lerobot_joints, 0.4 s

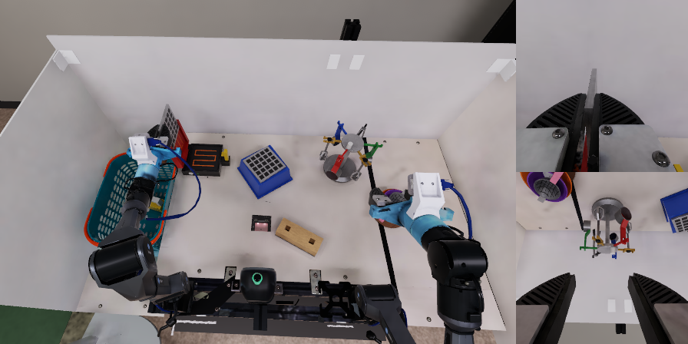R joints 3 41 -67 -4 70 3, 208 -285 483, 78 -2 -63, 1 100 -2, 63. L joints 21 85 -42 35 -43 -31, 450 367 405, 100 -1 -3, -1 -100 7, 8. Camera -89 29 1077, 50 3 -86, 4 -100 -1
{"right_j1.pos": 2.8, "right_j2.pos": 41.3, "right_j3.pos": -67.3, "right_j4.pos": -3.6, "right_j5.pos": 69.9, "right_j6.pos": 3.3, "right_grip.pos": 66, "left_j1.pos": 20.9, "left_j2.pos": 85.1, "left_j3.pos": -41.7, "left_j4.pos": 35.4, "left_j5.pos": -42.8, "left_j6.pos": -31.4, "left_grip.pos": 8}

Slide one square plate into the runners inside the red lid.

{"right_j1.pos": 2.8, "right_j2.pos": 41.3, "right_j3.pos": -67.3, "right_j4.pos": -3.6, "right_j5.pos": 69.9, "right_j6.pos": 3.3, "right_grip.pos": 67, "left_j1.pos": 19.9, "left_j2.pos": 90.2, "left_j3.pos": -37.4, "left_j4.pos": 30.0, "left_j5.pos": -48.3, "left_j6.pos": -24.7, "left_grip.pos": 0}
